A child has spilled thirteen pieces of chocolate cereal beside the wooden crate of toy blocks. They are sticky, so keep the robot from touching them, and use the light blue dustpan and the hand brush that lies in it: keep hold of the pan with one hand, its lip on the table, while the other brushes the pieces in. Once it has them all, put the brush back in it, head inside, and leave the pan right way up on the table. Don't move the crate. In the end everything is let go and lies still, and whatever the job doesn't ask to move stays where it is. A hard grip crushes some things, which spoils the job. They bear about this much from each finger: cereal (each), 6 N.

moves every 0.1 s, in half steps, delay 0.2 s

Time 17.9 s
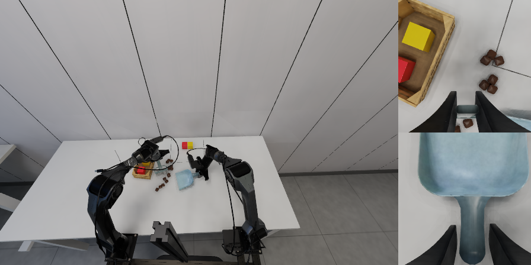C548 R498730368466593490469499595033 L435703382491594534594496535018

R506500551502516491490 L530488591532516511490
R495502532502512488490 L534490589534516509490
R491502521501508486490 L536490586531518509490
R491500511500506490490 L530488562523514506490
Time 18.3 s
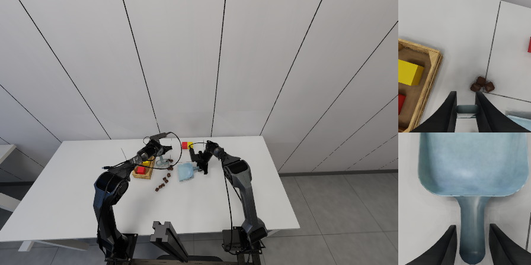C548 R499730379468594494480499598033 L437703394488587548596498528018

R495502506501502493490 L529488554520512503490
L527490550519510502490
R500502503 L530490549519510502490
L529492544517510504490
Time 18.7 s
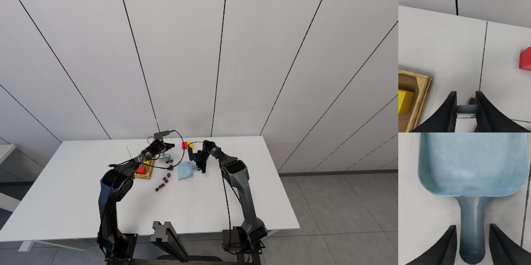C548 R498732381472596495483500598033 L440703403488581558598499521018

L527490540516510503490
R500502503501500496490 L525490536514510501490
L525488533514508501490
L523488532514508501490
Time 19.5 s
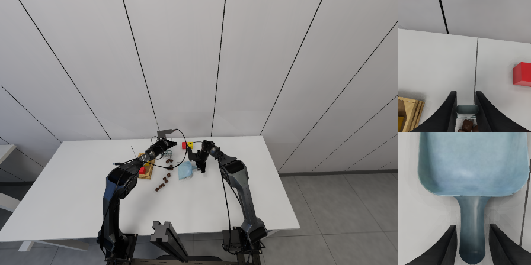C548 R497731381473596495483500598033 L442704410488575565599501517018

R502504501 L519488515507506498490
R501504498 L519488515507506498490
R501504498 L517490514507506498490
R501504498 L515492510506504499490
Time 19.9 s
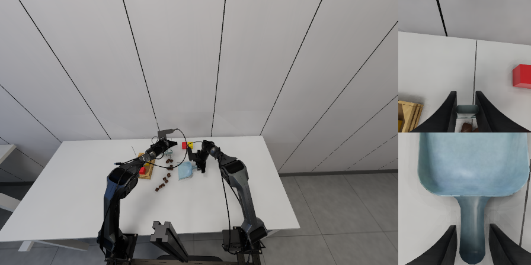C548 R497731381473596495483500598033 L443704411489575566599501516018

R501504498 L511496506
R501504498 L505498504
hold
hold
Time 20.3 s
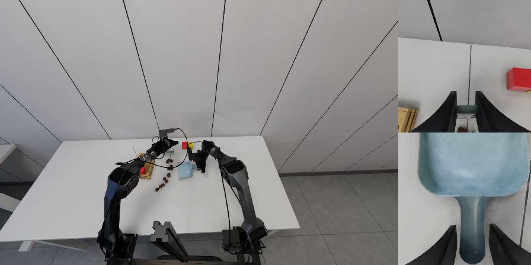C548 R497731381474596495483500598033 L445703413490573568599500514018

hold
L499520502
L500540503497500500490
L499544502
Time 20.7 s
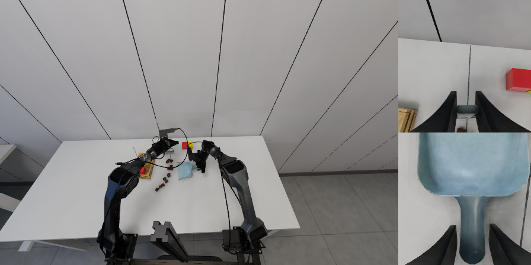C548 R497732381474596495483500599033 L445703413490573568599500514018

L497544497
L495532483
L495520471
L498514455
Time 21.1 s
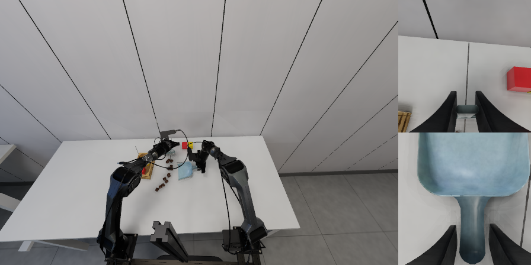C548 R497732381474596495483500599033 L446708414491573568599500514018

L505504445
L508504439
L507504437
L504504437
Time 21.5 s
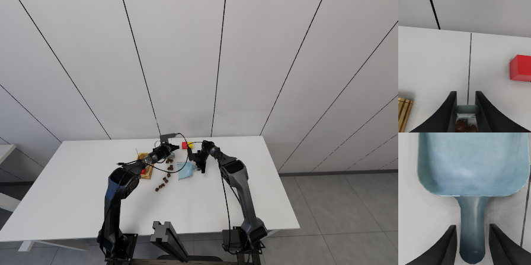C548 R497732381474596495483500599033 L446710408490573567599500514018

L504504437497500500490
L504504437
L504502437
L502504437
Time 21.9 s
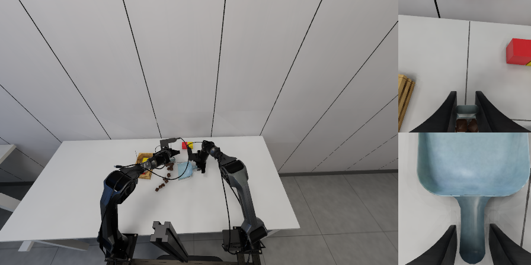C548 R497732381474596495483500599033 L448710398491573567599500514018

L502504437
L497500456
L493496474
L488472490
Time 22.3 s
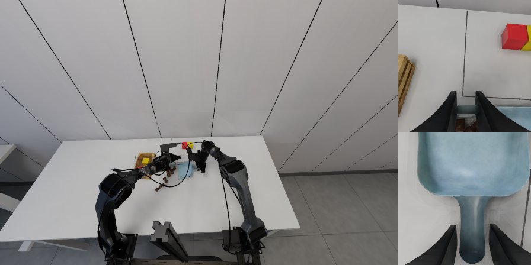C548 R497732381474596495483500599033 L450710390492573568599499512018

L487448497
L485456496496512505490
L485472493495528506490
L485488490495540506490
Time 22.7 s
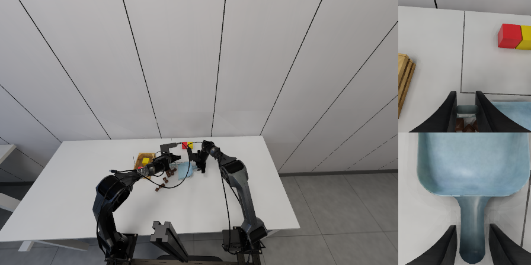C548 R497732381474596495483500599033 L451706388493573568599499511018

L483500486495546506490
L486504486493540505490
L490502487495532503490
L492502488496526502490
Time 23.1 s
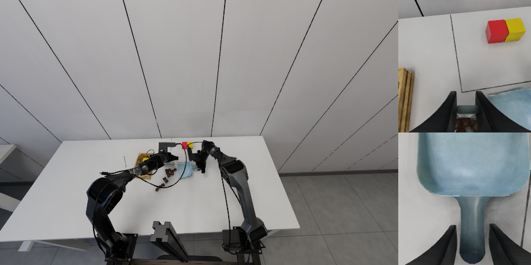C548 R497732381474596495483500599033 L449703388506575566599502489018

L492502488496524502490
L493502487496524502490
L492500488499524502490
L490500487499524502490
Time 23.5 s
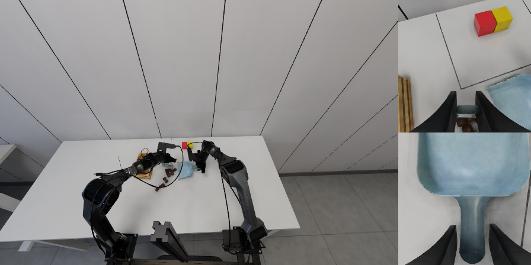C548 R497732381474596495483500599033 L449704387515577562596503473018

L492500488499524502490
L493500487497524500490
L493500487497524500490
L493500487496524502490
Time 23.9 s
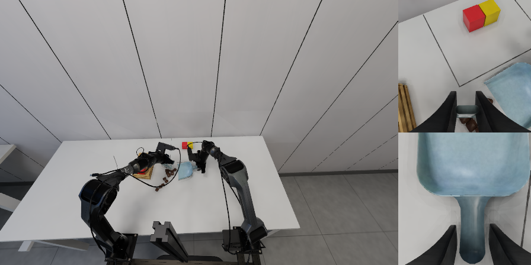C548 R497732381474596495483500599033 L449704386523578559591504459018

L493502484496524502490
L493502479493532502490
L495500478493542502490
L495498478493548502490
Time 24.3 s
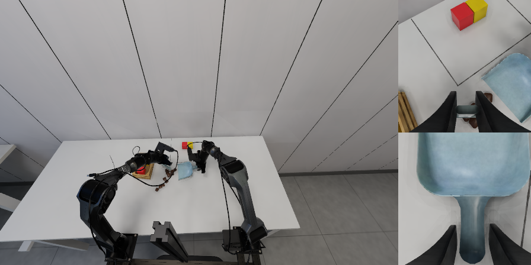C548 R497732381474596495483500599033 L448704385530578554584504446018

L498498478494550501490
L497502475494550501490
L497506472492552501490
L498504470492552501490
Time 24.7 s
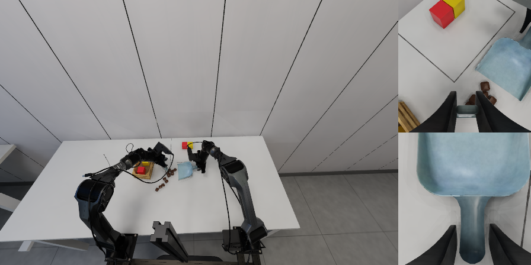C548 R497732381474596495483500599033 L447703382541580544568505427018

L498502470492552501490
L498502470492548501490
L498502470492546501490
L497504475493536499490
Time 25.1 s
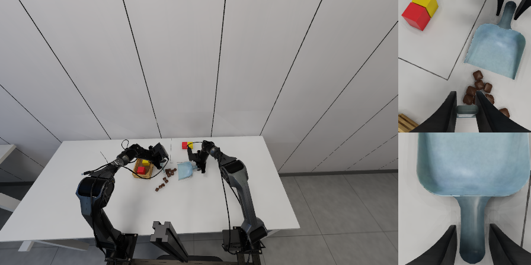C548 R497732381474596495483500599033 L446704380549582529545505411018

L496504473493536499490
L494504472492538501490
L493502474492534501490
L495502478493522499490
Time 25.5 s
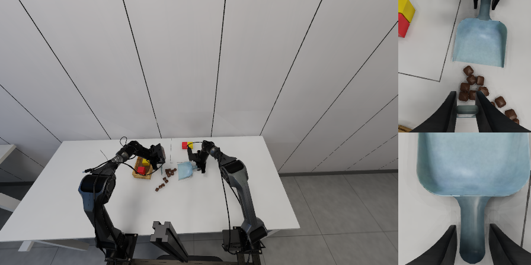C548 R497732381474596495483500598033 L445704377553583517526503403018

L498502483494512498490
L500502487495506496490
L500502490495504496490
L500500490495502496490
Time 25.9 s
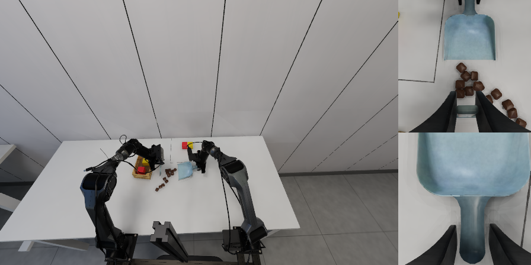C548 R498732381474596495483500598033 L444704376553584510515502401018

L500500490495502496490
L500500490
L502500494
L503500497
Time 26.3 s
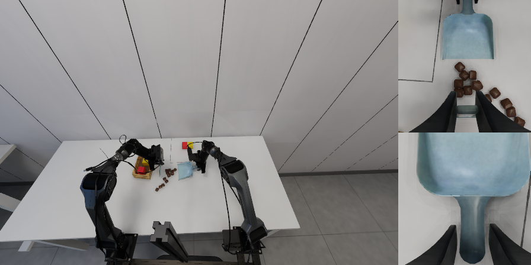C548 R498732381474596495483500598033 L444704375554584509514501401018

hold
hold
hold
hold
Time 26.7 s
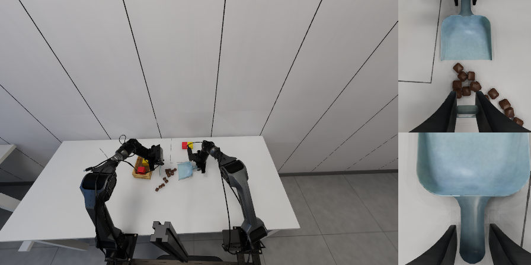C548 R498732381474596495483500598033 L444704375555583508514501401018

R500502500 L494522488499488502490
R500504500 L490544477499474502490
L491544485500476503490
L493528502506484502490
L507510513507492501490
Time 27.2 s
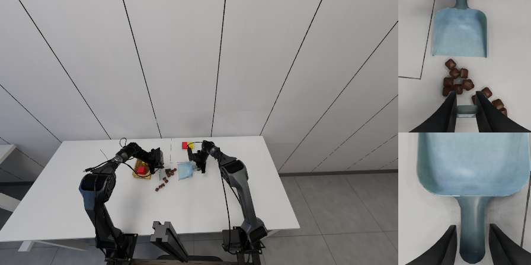C548 R498732381474596495483500598033 L444709371554584508519497402018

R500504497 L520506513506496502490
R500504497 L542508515503500503490
L563508517503504503490
L575506522502506501490
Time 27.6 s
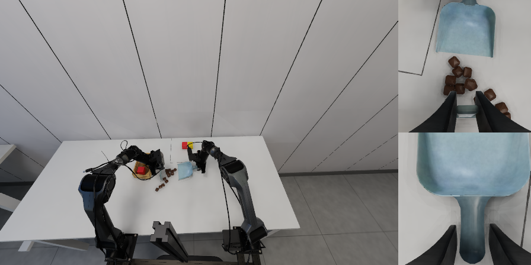C548 R498732381474596495483500598033 L445711372553584513524499403018

L577506523502508501490
L575504522502508501490
L573504520503508503490
L575504519502510504490
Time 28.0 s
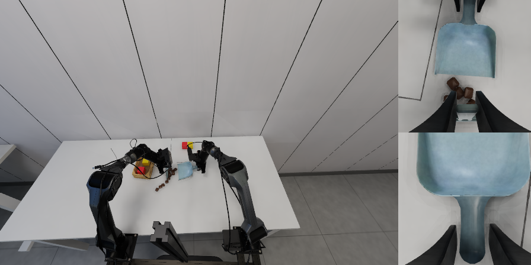C548 R498732381474596495483500598033 L456711375555583511521500402018

L576502517500510503490
L562498512501506496490
L546494506503504490490
L537490504503502484490
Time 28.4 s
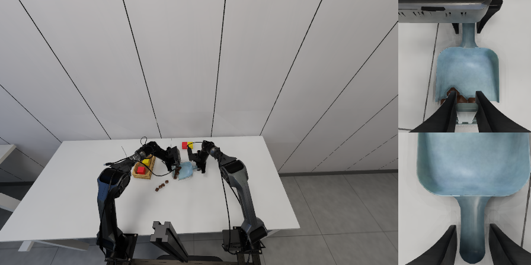C548 R498732381474596495483500598033 L468712378555583509516500401018

L536488506505502481490
L531488507505500484490
L523490506503498487490
L515490504503498493490
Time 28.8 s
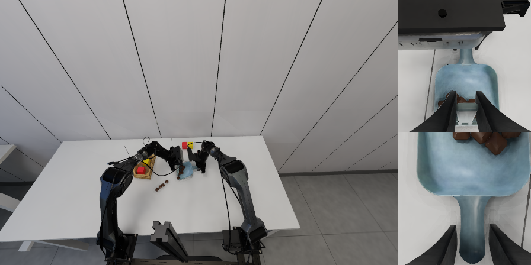C548 R498732381474596495483500598033 L473711379562578508514500401018

L509490502
L504476501502498504490
L502458501502498507490
R505496494499500504490 L473456492500500513490
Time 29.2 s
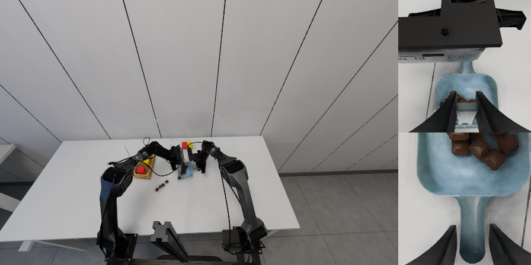C548 R498732381474596495483500598033 L475709379565576509514499401018

R511492486500502510490 L448458482502502517490
R515490484498502512490 L438468481502502517490
R501486470500502510490 L429482471501502511490
R488486457502504507490 L426494458501504508490
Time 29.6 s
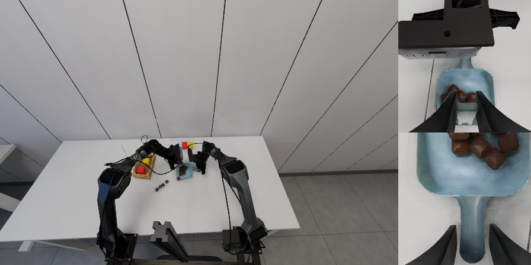C548 R498733379472596494483501599033 L471705377560579508514499401018

R479484455505506504490 L434498455502506507490
R470484451505506504490 L436498452503506505490
R466484447505506504490 L433496449503506505490
R469484452503508505490 L438496453505506504490
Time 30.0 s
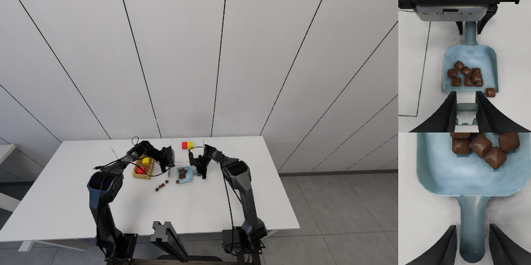C548 R497734371470595494485502599033 L460704371557582506513498401018

R469484452505508504490 L435496453503506503490
R468482454505508504490 L436496452503508503490
R468482454505508504490 L439496451502508504490
R477482474505506504490 L462496467503506503490
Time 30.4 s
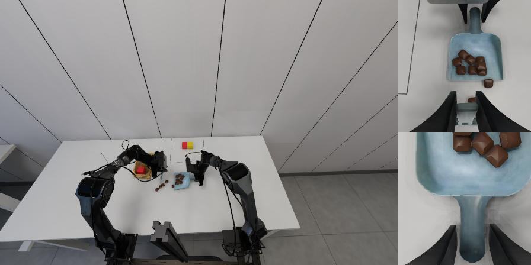C548 R493734361470595494487502599033 L449705363556583505510499401018

R478482492504504501490 L468496472
R479480504506504499490 L467498474
R481480505504504498490 L467498474502504504490
R481480508507502498490 L470498476
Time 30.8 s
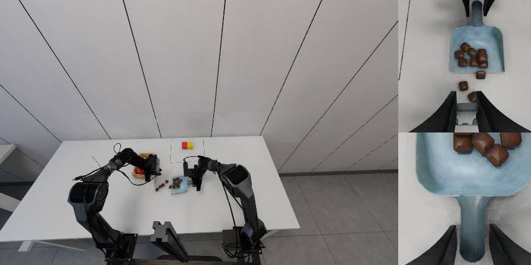C548 R490734354471596494490503599033 L442705358556583504508499400018

R484480510506500499490 L475498480
R484482513506500499490 L479498481
R484482513 L481498482500504503490
R486482512506500499490 L481498482500506503490
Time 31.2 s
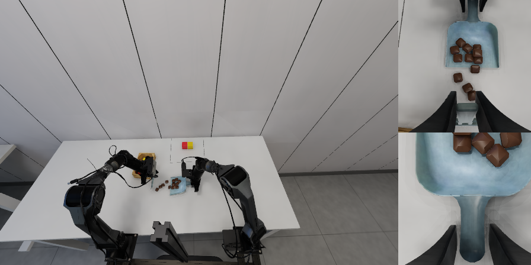C548 R488734353474596495491502600033 L438705355555583504508499400018

R488482511 L484498485
R490486512506500499490 L489498488
R490490512504500498490 L492498491
R492490514 L495498493
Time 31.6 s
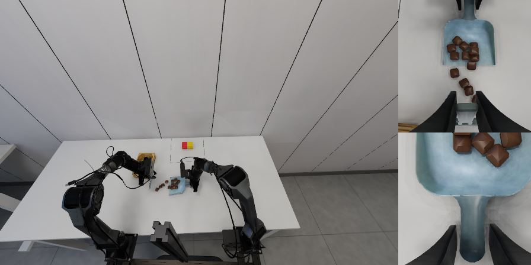C548 R487733353475597496491502600033 L436705353556583503506499400018

R493490512 L495498493
R496490512 L496498492
R494490511 L496498492
R494490511 L497498495
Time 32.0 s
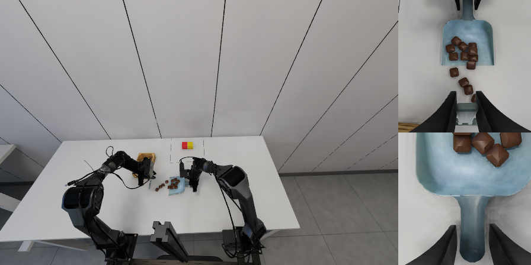C548 R487733353476597496491501600033 L435704353555583503506499400018

R494490511
R495490509
R497492507
R498492506
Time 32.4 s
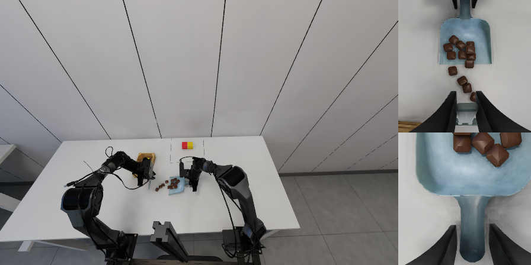C548 R486733354476597497491501600033 L435704352555584502505500400018

R499494504
R499494504
R499496502
R499496502
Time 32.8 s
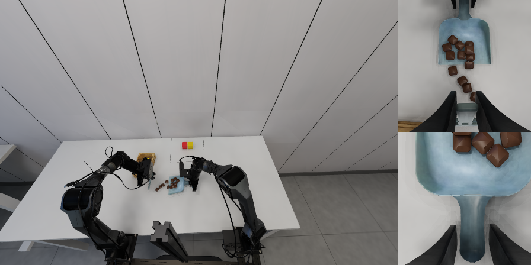C548 R486733354476597497491501600033 L435704352555584503505500400018

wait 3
R499498502503500497490 L503498503501492493490
R499498502501500493490 L503496505503484487490
R500498503501500493490 L505494507502478481490
L504492514505474478490
R501504496 L503514515506478487490
R499506494 L500536516505486494490
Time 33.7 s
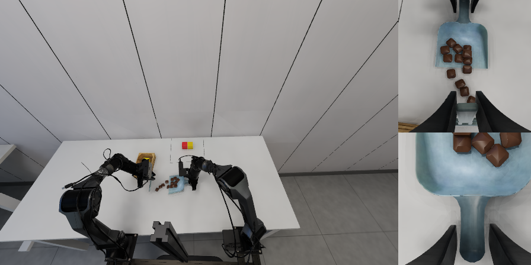C548 R486732355478598498491500600033 L435704351560580506512498401018

R499506494 L499542514504492498490
R500506497 L498538512501494498490
R501506498 L512528510
R501504498 L522518510
